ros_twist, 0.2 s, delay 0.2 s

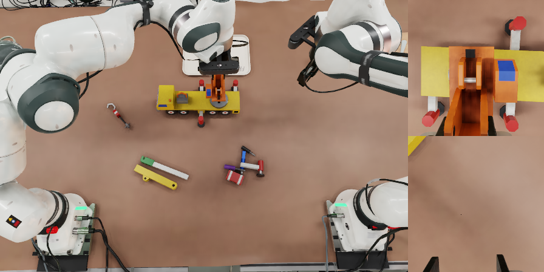R 401 -329 261, 1 0 -100, 69 -72 0, 57. L 466 -38 181, -4 -2 -100, -2 100 -2, 37. Camera -86 10 1033, 35 1 -94, -1 -100 -1

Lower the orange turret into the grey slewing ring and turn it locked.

right_twist: {linear: {x: 0.000, y: 0.000, z: 0.000}, angular: {x: 0.00, y: 0.00, z: 0.00}}
right_gripper: {position: 0.057}
left_twist: {linear: {x: -0.001, y: -0.003, z: 0.002}, angular: {x: 0.00, y: 0.00, z: -0.01}}
left_gripper: {position: 0.000}
